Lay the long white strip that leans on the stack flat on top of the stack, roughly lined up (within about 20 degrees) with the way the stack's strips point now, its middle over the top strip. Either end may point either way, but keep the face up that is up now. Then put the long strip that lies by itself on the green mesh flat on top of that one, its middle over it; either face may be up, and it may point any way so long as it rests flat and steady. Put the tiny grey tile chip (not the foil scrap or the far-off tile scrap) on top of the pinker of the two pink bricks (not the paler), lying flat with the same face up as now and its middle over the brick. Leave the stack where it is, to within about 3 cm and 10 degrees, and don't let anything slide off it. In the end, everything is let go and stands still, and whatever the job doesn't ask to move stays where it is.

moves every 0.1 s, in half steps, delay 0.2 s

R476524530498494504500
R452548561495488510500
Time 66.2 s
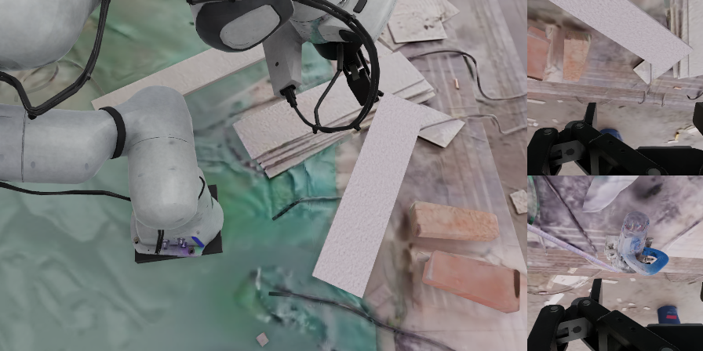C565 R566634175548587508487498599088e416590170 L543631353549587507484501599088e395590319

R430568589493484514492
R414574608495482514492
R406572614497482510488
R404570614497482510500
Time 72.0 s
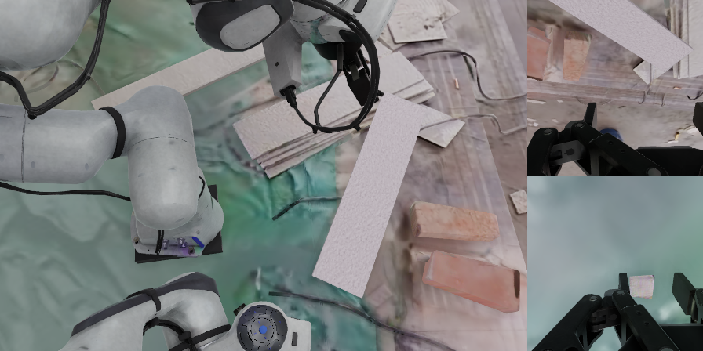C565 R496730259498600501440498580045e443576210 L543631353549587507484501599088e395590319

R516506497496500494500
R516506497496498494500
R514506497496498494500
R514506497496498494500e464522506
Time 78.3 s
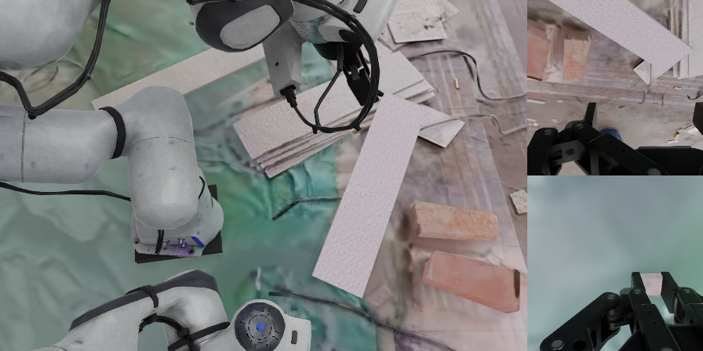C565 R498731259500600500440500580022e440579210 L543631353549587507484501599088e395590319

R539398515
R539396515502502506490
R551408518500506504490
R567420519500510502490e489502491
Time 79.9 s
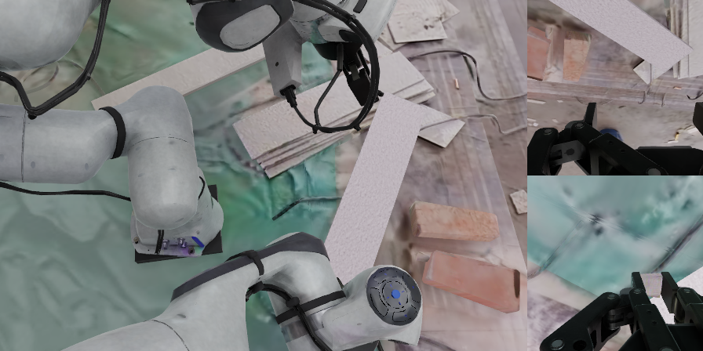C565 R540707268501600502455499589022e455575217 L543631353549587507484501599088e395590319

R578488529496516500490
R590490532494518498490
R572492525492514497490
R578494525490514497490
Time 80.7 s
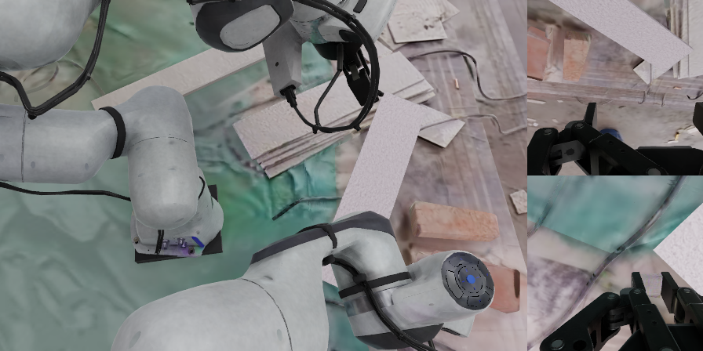C565 R560706274498600504468496595022e469580228 L543631353549587507484501599088e395590319

R586500530492516497490
R596500537492518497490
R578500531494514498490
R584502532494516498490
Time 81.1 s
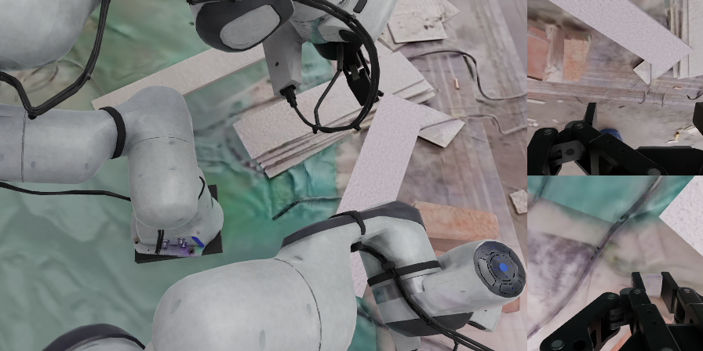C565 R571705277499600502474497597022e474584234 L543631353549587507484501599088e395590319

R586502534494518498490
R597502541496520498490
R578502535496514498490
R582504536496514500490
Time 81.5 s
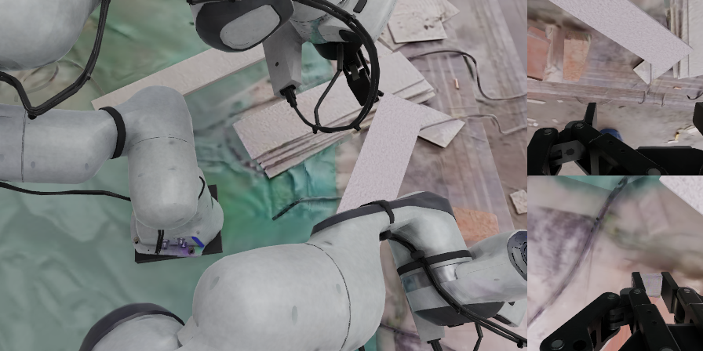C565 R582705279499600502481498598022e481590239 L543631353549587507484501599088e395590319

R586504536496516500490
R597500543496518500490
R605508543496520498490
R609516544496518498490
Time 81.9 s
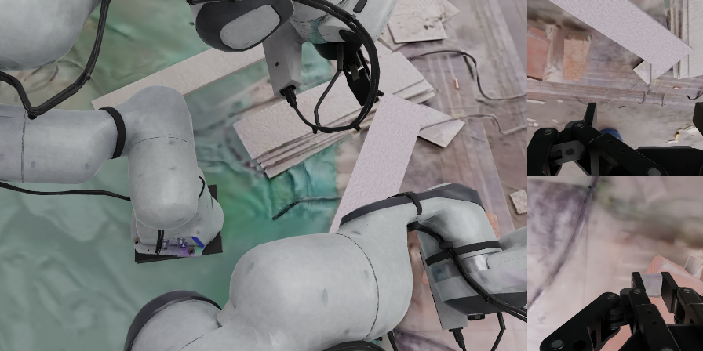C565 R593705282499600501488498599022e488596242 L543631353549587507484501599088e395590319

R586520536496514500490
R576536535496510500490
R564546534496508500490
R550542531496506498490
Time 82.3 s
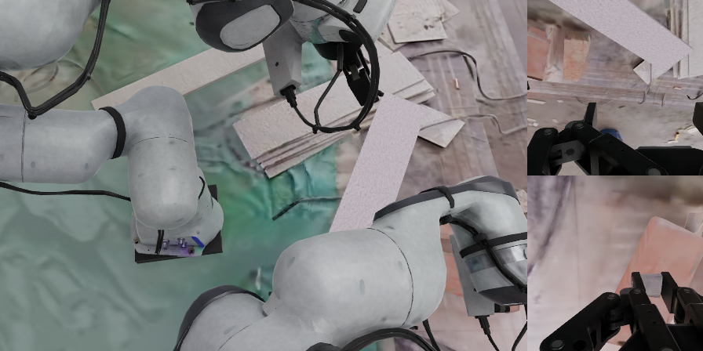C565 R606706285499600502496498600022e498603245 L543631353549587507484501599088e395590319

R542542529496504498490
R536538527
R532532526
R530528524
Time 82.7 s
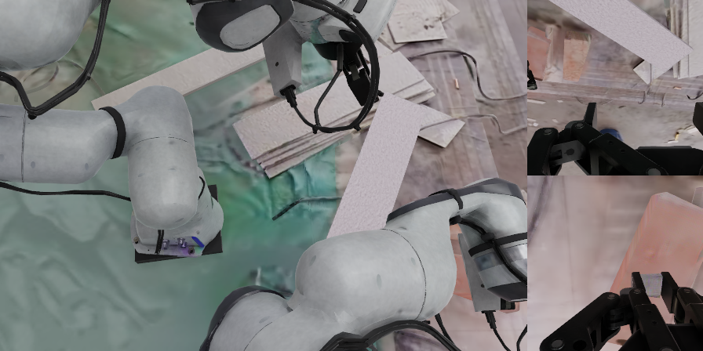C565 R612713287500600501498499600022e505610247 L543631353549587507484501599088e395590319

R527520522
R521518519
R517516519
R513512519
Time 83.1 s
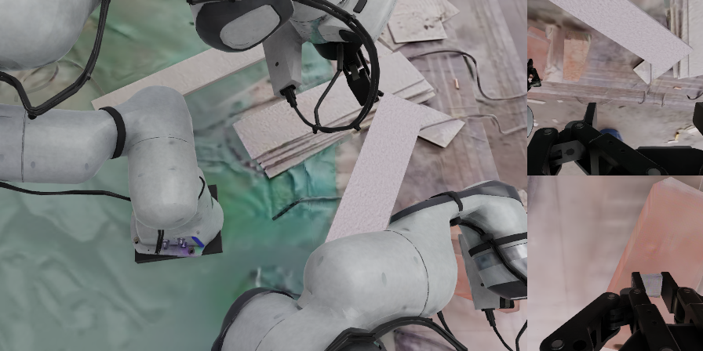C565 R615718287500600500497500600022e508615248 L543631353549587507484501599088e395590319

R513512519
R513514519
R513512519
R513508517
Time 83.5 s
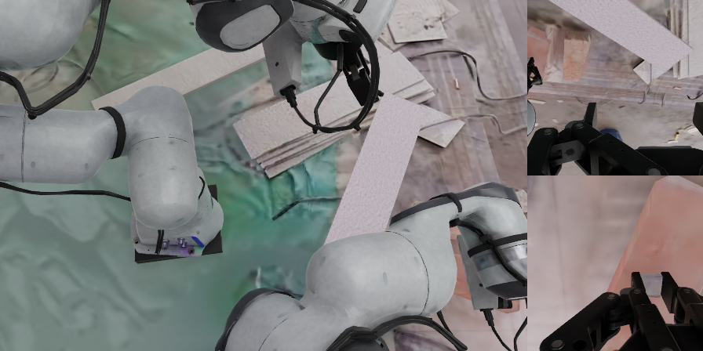C565 R615720288499600500497500600022e508616248 L543631353549587507484501599088e395590319

R515504517
R515502517
R515502517
R515502517
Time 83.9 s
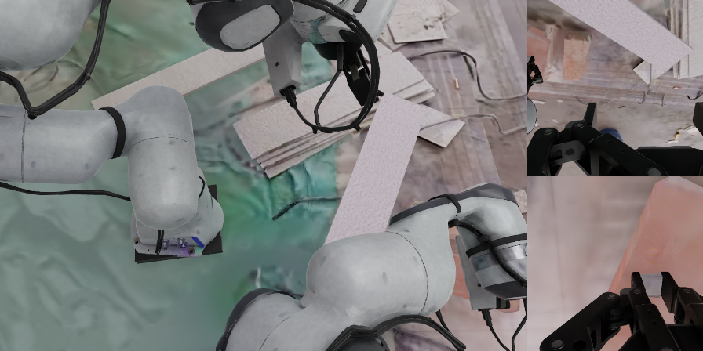C565 R615721288499600500497500600022e509617248 L543631353549587507484501599088e395590319

R515502515
R511502509
R508502503
R504502498
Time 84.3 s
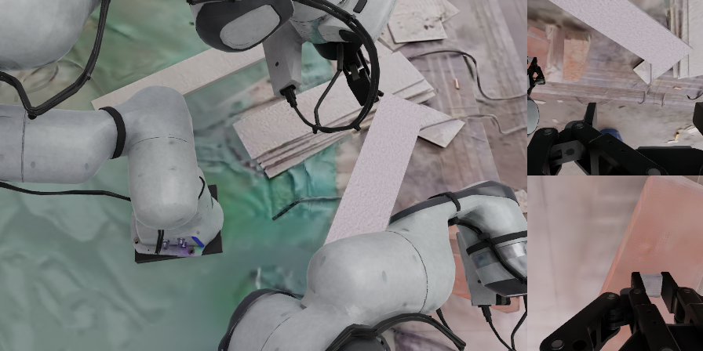C565 R616721290500600501498499600022e509618248 L543631353549587507484501599088e395590319

R500502496
R498502494
R498502494
R498502494
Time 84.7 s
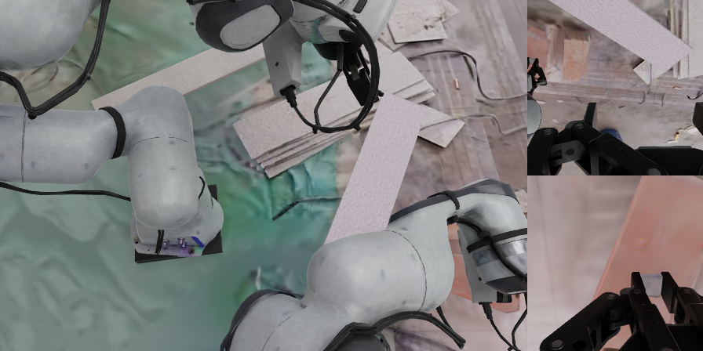C565 R617721290501600500499500600022e510619248 L543631353549587507484501599088e395590319

R496502494
R496502494
R496502494
R496502494
R496502494
R496502496498500502521
R496502496498500502521
R498502496498500502521
R498500500500500500514
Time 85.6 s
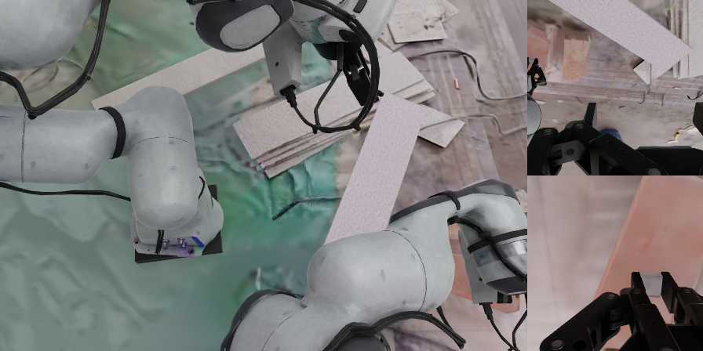C565 R617721290500600500499500600025e510620248 L543631353549587507484501599088e395590319

R497498508
R497498510
R497498510
R497498510
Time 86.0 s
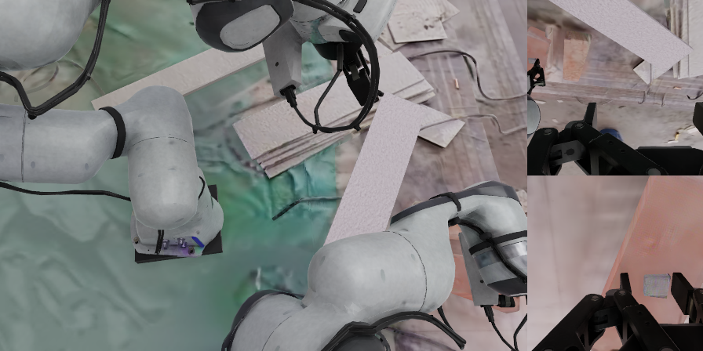C565 R617722289500600499499501600043e510620248 L543631353549587507484501599088e395590319

R497498510
R497498508
R497498508
R498498506
R498482504
R498466504
R498430502
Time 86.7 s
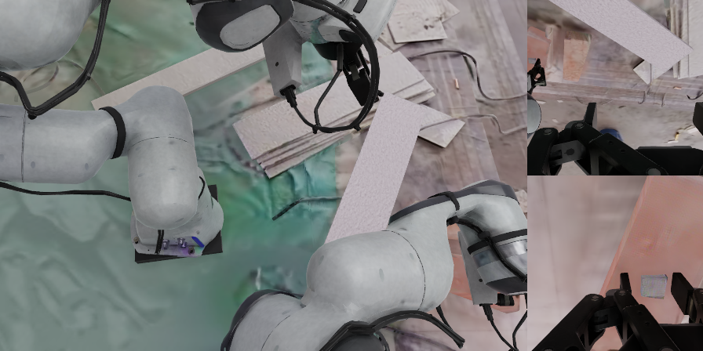C565 R617722289500600499499501600043e509620249 L543631353549587507484501599088e395590319

R500396500
R491372487
R476362474
R445374452
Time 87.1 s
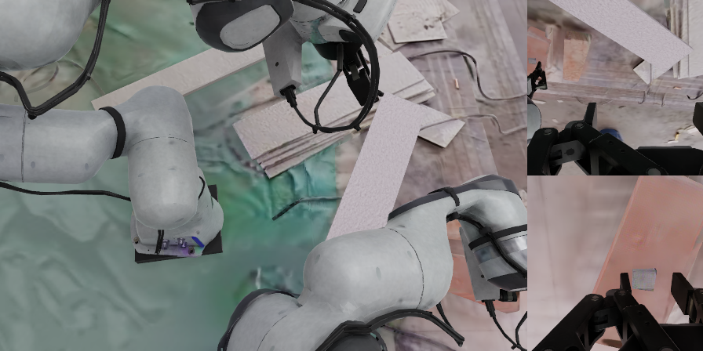C565 R617716291502600500498500600043e508618248 L543631353549587507484501599088e395590319

R419392430
R392410412498502506500
R372422401500500506500
R367428397500498506500
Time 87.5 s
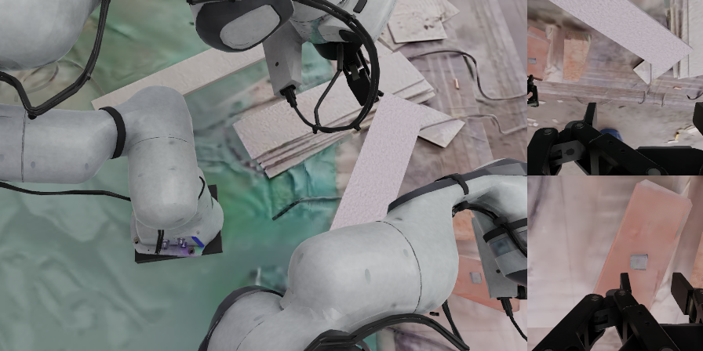C565 R613699289503600500499500600043e501608246 L543631353549587507484501599088e395590319

R365434395502496506500
R367438393502496506500
R367442393503496508500e385402418
R369446395503494508500
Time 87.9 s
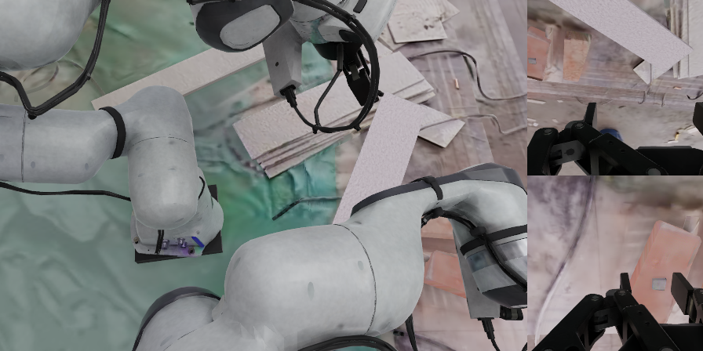C565 R598688278503600498501502600043e484595242 L543631353549587507484501599088e395590319

R371448397503494508500
R371452397501494508500
R371456399501494508500
R401478421499492508500
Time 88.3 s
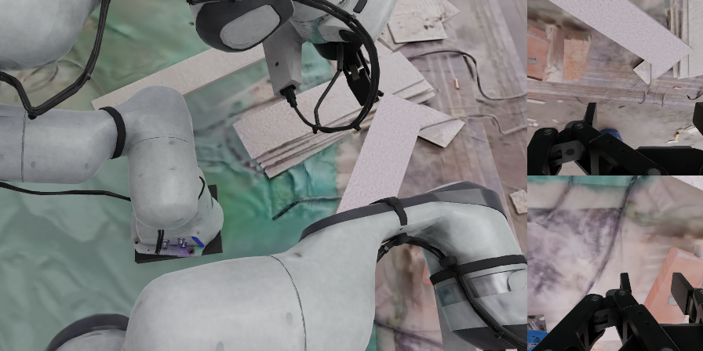C565 R582677266504600499502501600043e467584233 L543631353549587507484501599088e395590319

R434498441499492508500
R465514458495494508500
R484518463495494508500
R490516465495494508500
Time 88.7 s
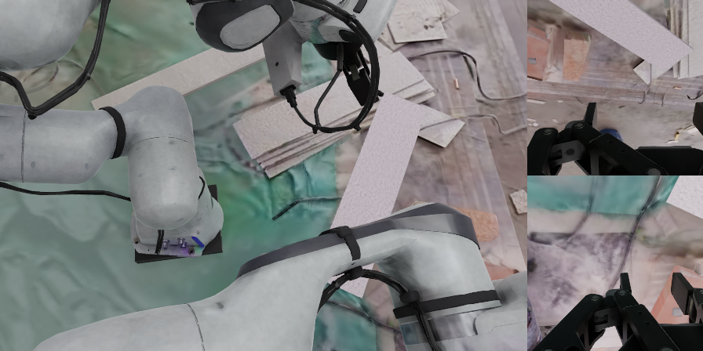C565 R569670260503600502501498600043e454580224 L543631353549587507484501599088e395590319

R492514467495494508500
R492512471496496506500
R493506481498498506500
R497502492
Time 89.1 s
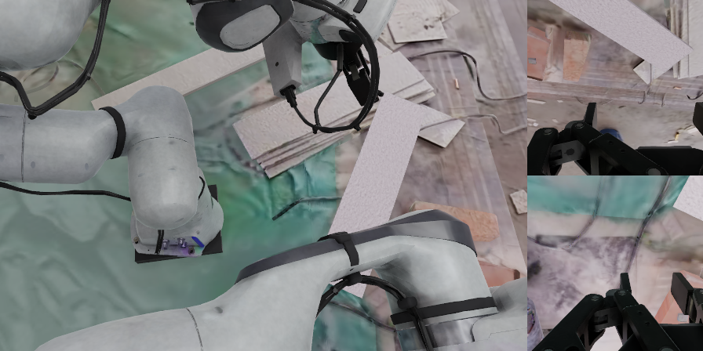C565 R568672257502600501500499600043e454580224 L543631353549587507484501599088e395590319

hold
hold
R500498506
R500498506
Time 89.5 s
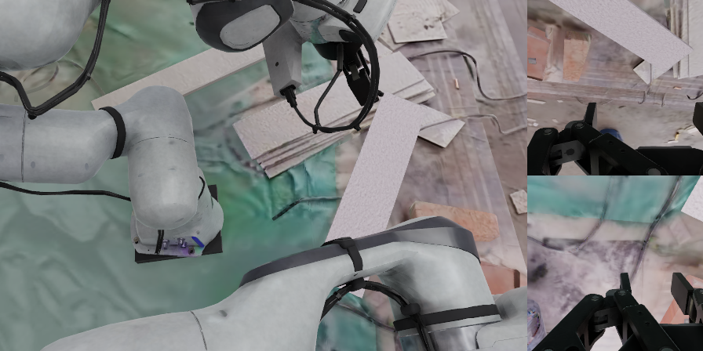C565 R568673254500600499499501600043e454580224 L543631353549587507484501599088e395590319

R500498506
R500498506
R502498506
R502498506
R502498504
hold
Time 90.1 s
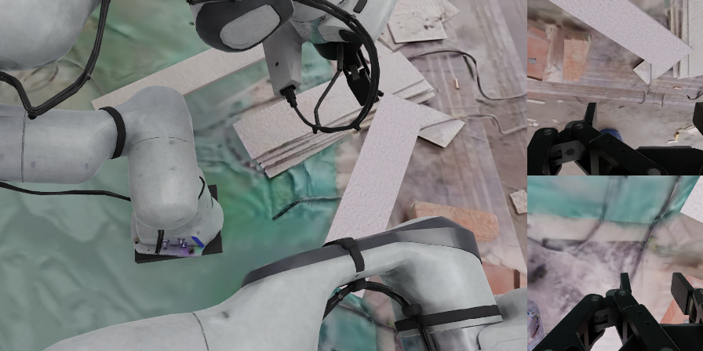C565 R568673255500600500499500600043e455580223 L543631353549587507484501599088e395590319

hold
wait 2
R458498501502486498492
R416494502504470498492
R377490504506456496485
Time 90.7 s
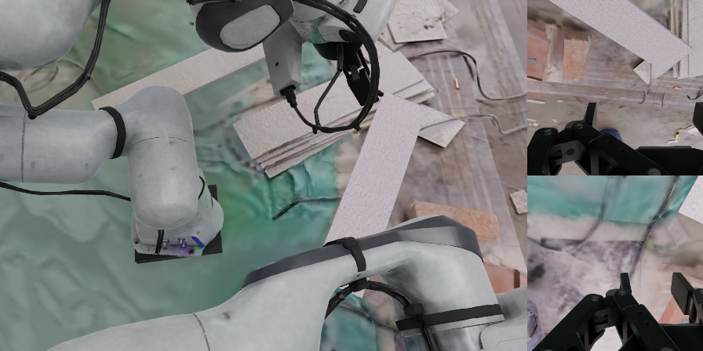C565 R568672255500600500498500600043e454579222 L543631353549587507484501599088e395590319

R354490500507450492492
R348492494507450488486
R352490488507450486492
R357488486509450485486e339568397
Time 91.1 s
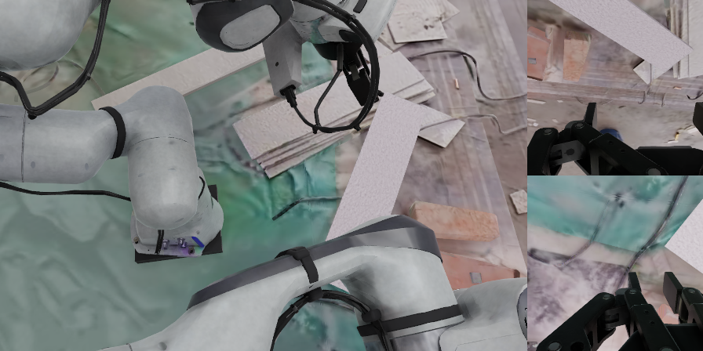C565 R552671258496600503478496597028e445578214 L543631353549587507484501599088e395590319

R359488486511450483491e347576385
R358490488513450483485
R356494488515450485492
R358496488517450487488
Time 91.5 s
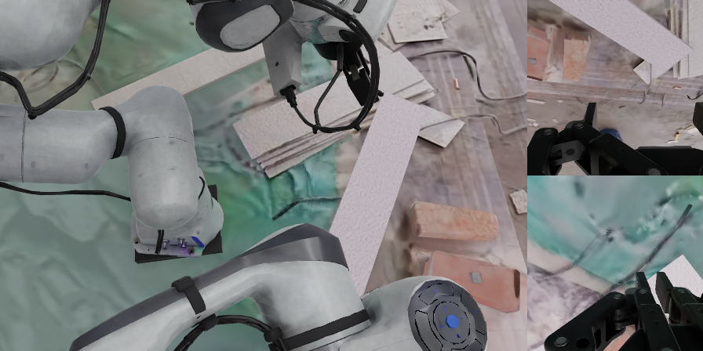C565 R530670258497600503453496588013e428583200 L543631353549587507484501599088e395590319

R361500486517450487495
R363502487519450487495
R362506489519450489500
R364508489519450489500
